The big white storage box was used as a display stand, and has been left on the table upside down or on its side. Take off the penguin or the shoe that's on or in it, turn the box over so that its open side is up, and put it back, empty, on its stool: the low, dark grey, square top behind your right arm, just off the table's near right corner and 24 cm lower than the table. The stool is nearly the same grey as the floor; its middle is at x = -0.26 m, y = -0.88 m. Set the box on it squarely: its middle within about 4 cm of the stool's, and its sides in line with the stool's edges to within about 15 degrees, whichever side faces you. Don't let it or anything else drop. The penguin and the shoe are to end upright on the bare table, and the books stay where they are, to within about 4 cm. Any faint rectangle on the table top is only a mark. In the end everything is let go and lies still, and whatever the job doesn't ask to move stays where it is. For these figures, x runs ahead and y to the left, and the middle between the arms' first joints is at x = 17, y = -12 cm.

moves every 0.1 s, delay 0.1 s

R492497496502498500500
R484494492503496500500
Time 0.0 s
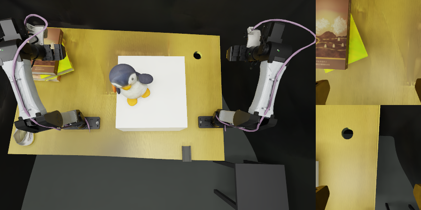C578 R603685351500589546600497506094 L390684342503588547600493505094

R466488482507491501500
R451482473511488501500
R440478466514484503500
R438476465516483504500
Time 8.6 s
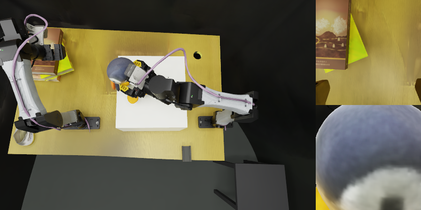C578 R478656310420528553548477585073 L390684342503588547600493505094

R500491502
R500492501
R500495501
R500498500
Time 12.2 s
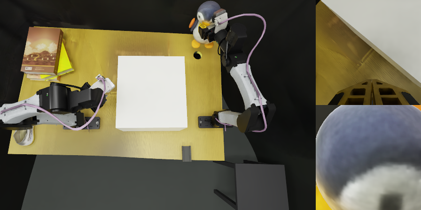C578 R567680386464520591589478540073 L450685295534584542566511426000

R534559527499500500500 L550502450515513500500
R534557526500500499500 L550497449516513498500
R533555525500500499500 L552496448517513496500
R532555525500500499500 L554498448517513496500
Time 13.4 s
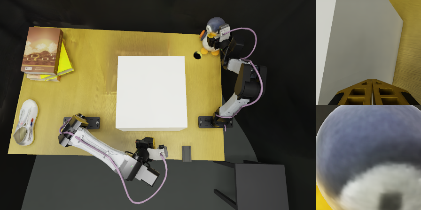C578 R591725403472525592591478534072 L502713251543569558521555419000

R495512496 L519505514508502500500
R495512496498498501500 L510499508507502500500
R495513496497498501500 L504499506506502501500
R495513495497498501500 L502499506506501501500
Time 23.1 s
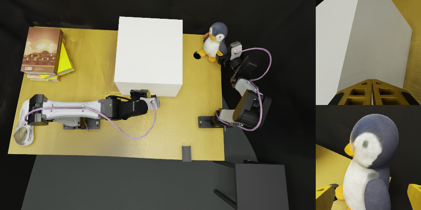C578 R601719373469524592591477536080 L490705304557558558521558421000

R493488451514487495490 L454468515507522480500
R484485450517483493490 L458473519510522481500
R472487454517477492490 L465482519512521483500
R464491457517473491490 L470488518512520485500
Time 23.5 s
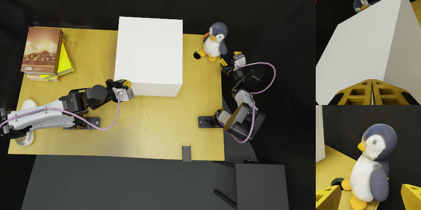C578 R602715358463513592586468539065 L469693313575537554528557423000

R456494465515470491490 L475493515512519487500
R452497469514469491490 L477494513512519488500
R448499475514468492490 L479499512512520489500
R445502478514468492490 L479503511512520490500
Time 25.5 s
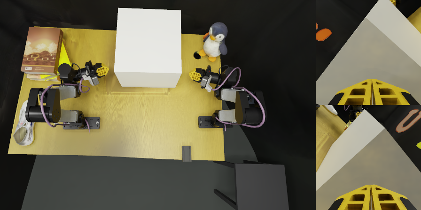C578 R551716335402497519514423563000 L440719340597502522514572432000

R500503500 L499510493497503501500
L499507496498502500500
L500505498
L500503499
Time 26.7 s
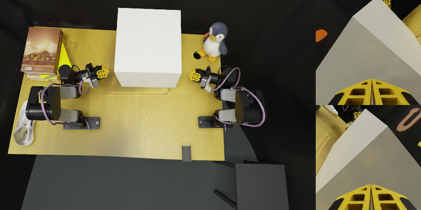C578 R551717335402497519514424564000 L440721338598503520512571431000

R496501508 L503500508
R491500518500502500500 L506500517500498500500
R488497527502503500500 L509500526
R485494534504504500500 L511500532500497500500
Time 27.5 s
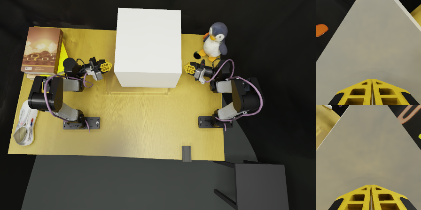C578 R545719346403499523516426565000 L444722348598503522513570430000

R485494510503501501500 L515499510
R487494503503499501500 L515499504501501500500
R488494500503498501500 L514499501501502501500
R489492495503495501500 L513499496501504501500
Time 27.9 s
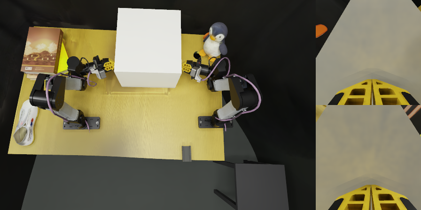C578 R540720348403499523516426565000 L448722349598503521513570430000

R490492490503493501500 L512500490500506501500
R489493484503492501500 L509500483501505500500
R488493478503491501500 L508500474501506500500
R488493475503492501500 L507500468501505500500
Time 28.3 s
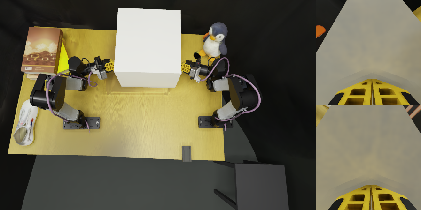C578 R540720347402499522515426565000 L449723348598503520512570429000

R488493473502492501500 L507498466501505500500
R490493475502493501500 L506497469502504500500
R491493478503495501500 L506497472502503500500
R497493489503499501500 L502498483501501500500
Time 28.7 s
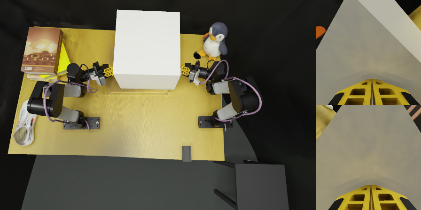C578 R538720343402499522515426565000 L447723340597503523514570430000

R503493498503503501500 L498498493501498501500
R506493505503504501500 L496499501501496501500
R508492509503506501500 L494500505500495501500
R506492508503505501500 L495503506500496501500
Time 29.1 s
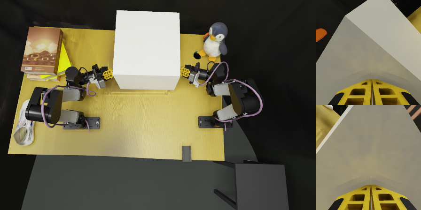C578 R539720342403500523516426565000 L447721337597503524515571431000

R504492505503503501500 L496503506500496501500
R502493502503502501500 L498502504
R502493501 L499503503
R502493501 L499503503
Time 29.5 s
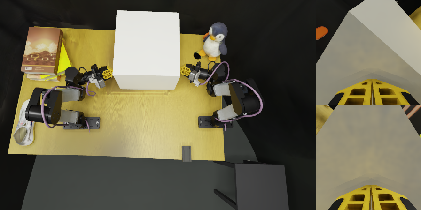C578 R540720343404499526518426564000 L446722338597503525516571431000

R502493501 L499502503
R501493501 L499502502
R501495501 L500502502
R500497500 L500501501
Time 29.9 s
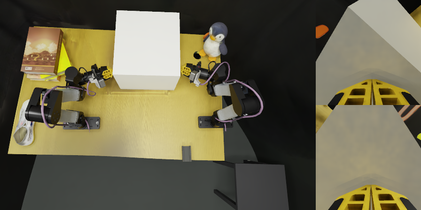C578 R540719343404498527519424563000 L446722338596503527517571431000

hold
hold
hold
hold
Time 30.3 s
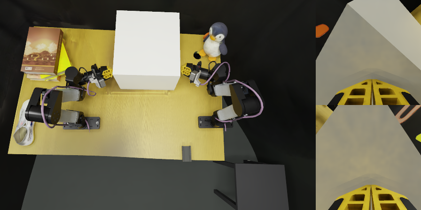C578 R540718343404498527519424562000 L446722338596503528517571432000

hold
R500500503 L499500510
R500500505499501500500 L498500520
R500500506 L498499526
R500500508499502500500 L498496527502502499500
R496500507 L503495515502503499500
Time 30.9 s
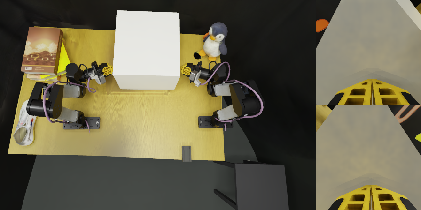C578 R540718344404498528519424562000 L445723344596504529518569430000

R493500506 L507495507502503499500
R486499496500495500500 L515492491503509499500
R481497487501489500500 L521490482504514499500
R480491482504486501500 L523485477507517499500
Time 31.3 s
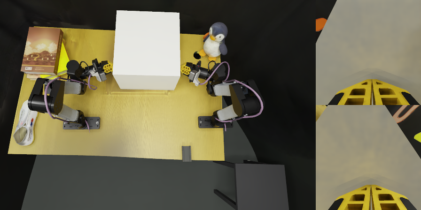C578 R539717344404497528520423561000 L447724346596504527516569430000

R480486480508484502500 L522480476511519498500
R480479480508484503500 L522474476511519498500
R481472480509484504500 L521468476512519497500
R481465479507484505500 L521461476510519497500
R481459479506484505500 L521455475509519496500
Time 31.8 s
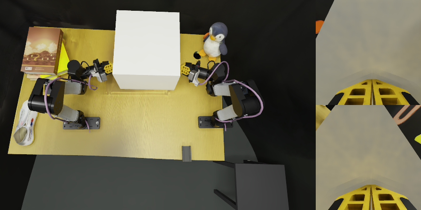C578 R538716344404497527520424562000 L447723346597504526516569429000

R481457478504484505500 L521453475506519496500
R481459478502484504500 L521455474503519496500
R481463478499484503500 L521459474500519496500
R481465478497484503500 L521461474499519496500
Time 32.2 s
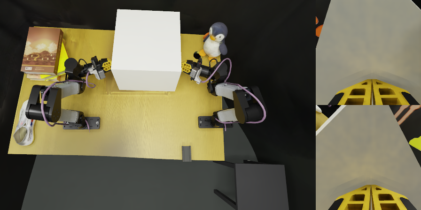C578 R538709344404494527523426563000 L447715346597502526518568428000

R481465478496484503500 L521461474498519496500
R481465478495484503500 L521461473497519497500
R481465477495484503500 L521460472497519497500
R482465477495484503500 L521460472497519497500
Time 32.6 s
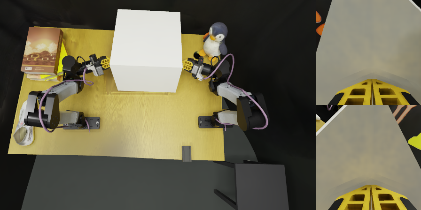C578 R538703344404494527524433570000 L447709346597501526520561423000

R482465477495484503500 L521461472496519496500
R482465477494484503500 L521461471496519496500
R482465476494484503500 L521460471496519496500
R482465476494484503500 L521460470495519496500
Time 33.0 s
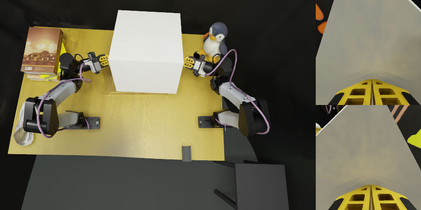C578 R539697344404494528526441576000 L448704346597500525522552417000

R482465476493484503500 L521459470495519496500
R482465475493484503500 L521460470495519496500
R482465475493485503500 L521459469495518496500
R482465475493485503500 L521459469495518496500
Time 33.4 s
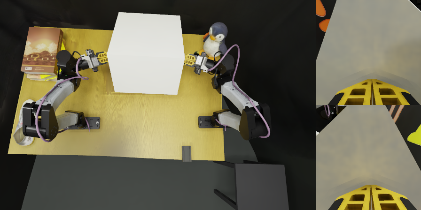C578 R539690345404494528527453584000 L448697346597500525523539411000

R482465475492485503500 L521459468494518496500
R482464475492485504500 L521459469494518496500
R482467476490486504500 L521461470493518496500
R482468476489486504500 L521462469492518495500
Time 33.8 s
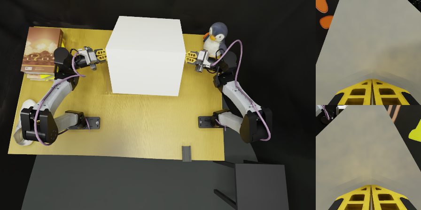C578 R539686345404495528528464589000 L448693346597500525525528407000

R483475478485488503500 L521468471488517495500
R483480480482489502500 L520473472485516495500
R484485488482491502500 L519477480485514495500
R485488496483493502500 L517479488486512496500
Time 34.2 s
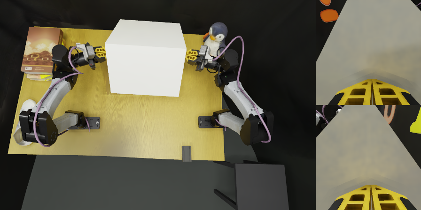C578 R539683345404497529529481594000 L448690346596500526526510404000

R486491503486494502500 L516481495489511496500
R487493508487495502500 L516484501490510496500
R488493511488495502500 L514484503492510496500
R489494512489495502500 L512485505492509496500
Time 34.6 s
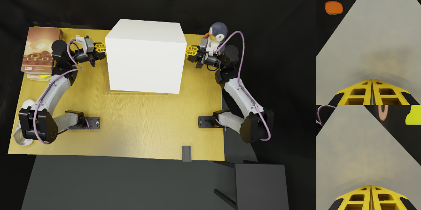C578 R539681350405499532533495594000 L448688350596501528528495404000

R489495512490496502500 L511486506493508496500
R490496512491496502500 L510487506494507496500
R493498509493498502500 L506489504496505497500
R496499508495500501500 L503490502498503498500
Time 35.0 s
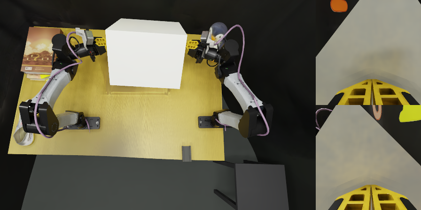C578 R539680356406499535535504594000 L448687355596500529529487405000

R496500504497499500500 L503491498500504498500
R495500502 L504491498501504499500
R495500502 L504491498501504499500
R495500502 L504491497502504499500
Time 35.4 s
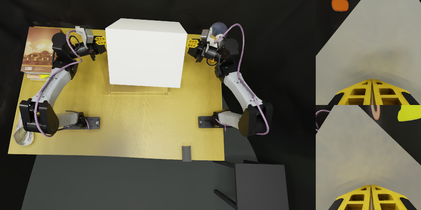C578 R539680357406499535535506593000 L448687356596500529529484406000

R495500501 L504491497502504499500
R495500501 L503491497502504499500
R495500501 L503491497502504499500
R496501499 L503492496502504499500
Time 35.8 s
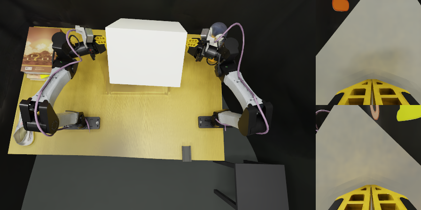C578 R539680358407500536536507593000 L448686357596500529529484406000

R496501497 L504493494502503499500
R497501496 L504494494502503499500
R497501496 L504494495503503500500
R497501496 L504495495503503500500
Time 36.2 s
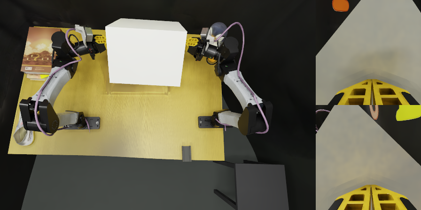C578 R539680359407500536536507593000 L448686357596500529528483406000

R497501497 L503495495503503500500
R497501497 L503495495503503500500
R497501496 L503495495503503500500
R497501496 L503495495503502500500
R497501496 L503495495503502500500
R497501496 L503495495503502500500
R497501496 L503495496503502500500
R497501496 L503495496503502500500
R497501496 L503495496503502500500
R497501496 L503495496503502500500
R491500495499495500500 L509494494502505499500
R486499493498493501500 L515494492501508499500
R485499496496492501500 L516493496499508499500
R484499496495491502500 L517494498498509498500
R481499495495489502500 L519495499496510498500
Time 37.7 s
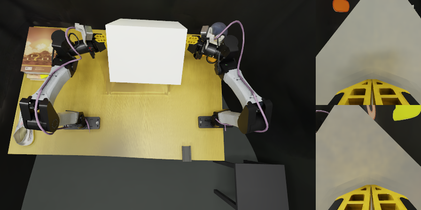C578 R539680362408500539538511592000 L448685359596500529528481406000

R479499493494487502500 L520495499495511498500
R477500491494486502500 L522496498495512498500
R475500489493484502500 L524496495495513498500
R473500485494483502500 L526496493495514498500
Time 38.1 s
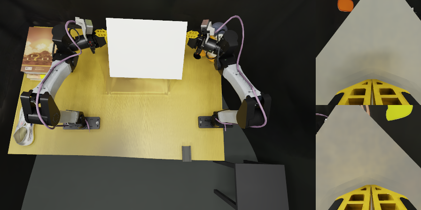C578 R539679368409501540540517590000 L448684364596500529528476407000

R471499483494482503500 L529496491495516497500
R468498480495480503500 L531495489496517497500
R466496477496478503500 L533493487497518497500
R464494474497477503500 L535492484498519498500
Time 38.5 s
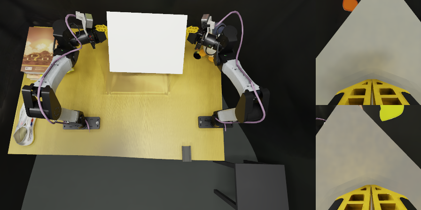C578 R540679374409501542541524588000 L449684369595499530528469409000

R461492471499475503500 L538490482499521498500
R459490469500474503500 L539489480499521497500
R457488468501473504500 L540488479500521497500
R456486466502473504500 L541487478501521497500
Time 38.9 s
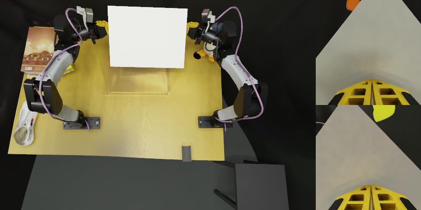C578 R540680380410501544542530585000 L449684374596498529526462411000

R455483464503472504500 L541486478502521497500
R453481462504472504500 L542485479503520498500
R451479461505471504500 L541485481503518498500
R449476459506470505500 L541485483503517498500
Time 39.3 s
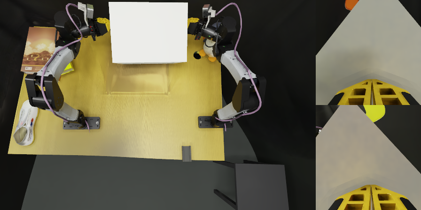C578 R541681388412502547544538581000 L450682377597497523520458412000

R448474457507469505500 L541486485502515497500
R447471451507468506500 L540487485501513497500
R447468444508467507500 L539488485500511496500
R446471439506467507500 L538495486496509496500
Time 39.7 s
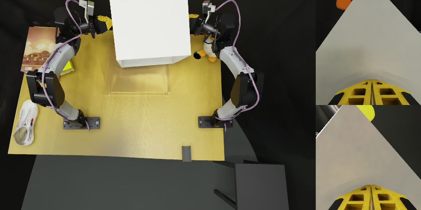C578 R542683393413502549545544578000 L451681377599496516512455412000

R446475437504467508500 L537502488493507497500
R446478436503467508500 L536510490490505497500
R446482435502467508500 L535517493487503497500
R446485434502467507500 L534524495485501497500
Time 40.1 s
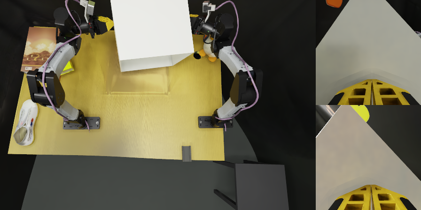C578 R542685395414501551543554572000 L452679374599494509505451413000

R445489434501466507500 L533530498483500498500
R444492434501466507500 L532534501482499498500
R444495434500465506500 L531536503481498498500
R443496433501465505500 L530536504481497498500
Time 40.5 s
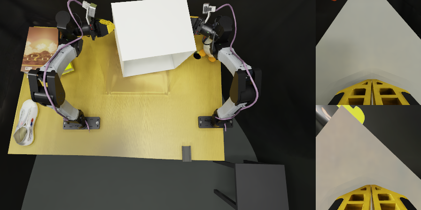C578 R542688395415500552541564566000 L453682372600493506501444417000

R443497433502465505500 L531535505482497498500
R476509460498480503500 L497542530479483498500
R508521488493495501500 L463550554476469499500
R505515487496494500500 L466543550479470499500
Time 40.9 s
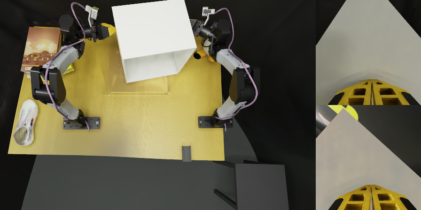C578 R543694395415502553538571559000 L452689374599493509502433426000

R503507489499494501500 L471533541484475500500
R500500500500500500500 L500500500500500500500
R500500500 L500500500500500500500
L501500498
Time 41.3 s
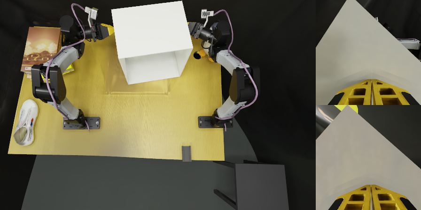C578 R542695393413503549535573558000 L451691375599494511503430428000

L499503503
L498504507497495500500
L498505508497494500500
L498505509497494500500
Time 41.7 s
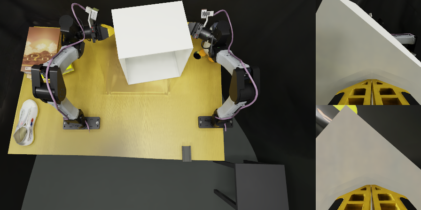C578 R542695393413503550536573558000 L452690373600494506500432426000

L498505509497494500500
R506496499501500500540 L492503508497491500500
R513492499501500500540 L487502506497489500500
R519476492503500500540 L472500505497483500500
R523460485506500499527 L458498504498477500500
R525441471515506496519 L442498508499469502500
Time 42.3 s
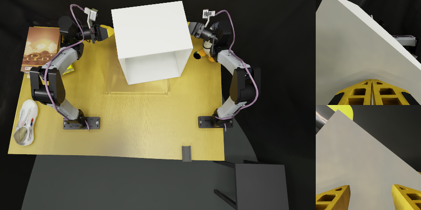C578 R545696394414505551537575555053 L450690372599494511504431427000

R524428459524511492506 L432499513500464504500
R521432451532518487500 L429503516499460507500
R518447451535523484500 L429509517498459509500
R511467457535524481500 L429514517496458510500
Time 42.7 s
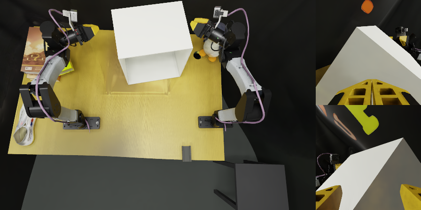C578 R549671378418496556545555570065 L433684371591496541528435429000

R507478463535525478500 L427517517495457511500
R505487469535526475500 L426519516494457513500
R504490469536527473500 L424519514494457514500
R504496470536526471500 L424518511493458514500
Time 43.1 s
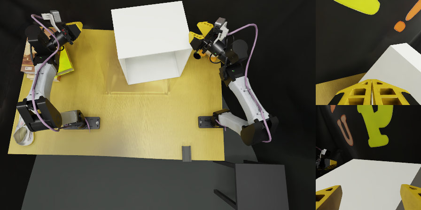C578 R545659359425486565563516576065 L417682373570503571558440445000

R505501472536526469500 L424516509493459514500
R506510475534526466500 L436514506494467512500
R505516477532526464500 L448510504495473510500
R505524480530525461500 L464506503497482507500
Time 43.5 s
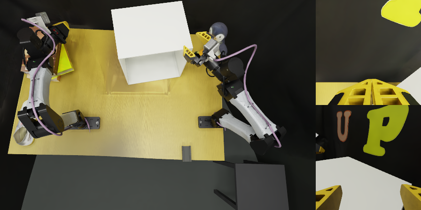C578 R539656343430481569571471564065 L402685375543513589579447470000

R505529484529525459500 L474503501498487505500
R504534490528524457500 L479501500499491504500
R503537493527524455500 L482500499500493503500
R500536500526524455500 L483499499501494502500
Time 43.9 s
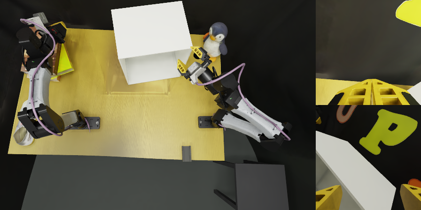C578 R532664330433486573555425537065 L399686375535517592583449478000

R497534504525524455500 L484498499501494502500
R492528514524526456500 L487499499501495501500
R485527520522527457500 L493499500500497501500
R488516523519525467500 L497500500
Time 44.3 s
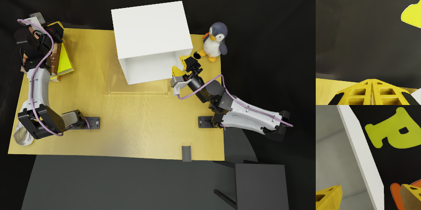C578 R524675327438497579523404514065 L395686375531517594585450481000

R494499522516522478500
R507482517512517492500
R512474513509512501500
R514478509506509505500
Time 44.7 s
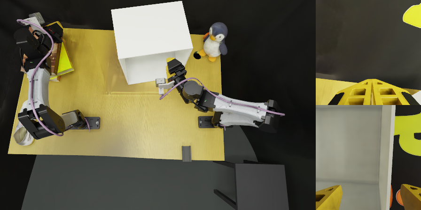C578 R517682332451504587492400500065 L395686375529517594585451482000

R512483508504507505500
R510485507503506505500
R509487506502505505500
R508488505502504505500
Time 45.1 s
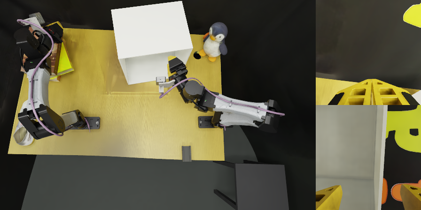C578 R518681332454502589492400498065 L395686375529518594585451483000

R506491504501502504500
R504494502501501503500
R503496502
hold
